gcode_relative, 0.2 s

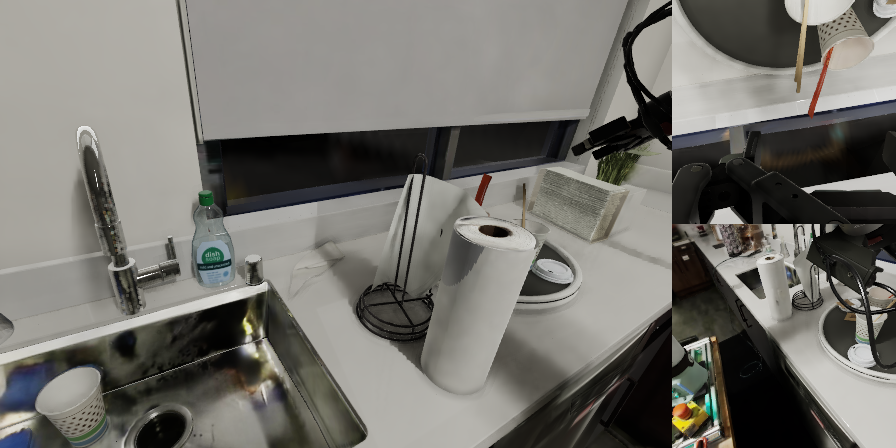R 618 -252 326, 70 16 -69, -7 98 16, 87. Camera 172 538 475, 82 -37 -43, -39 -92 5

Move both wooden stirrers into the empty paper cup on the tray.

G91 G1 X0.8 Y-0.3 Z-1.0 A0.0 B-0.2 C0.1 S87.4
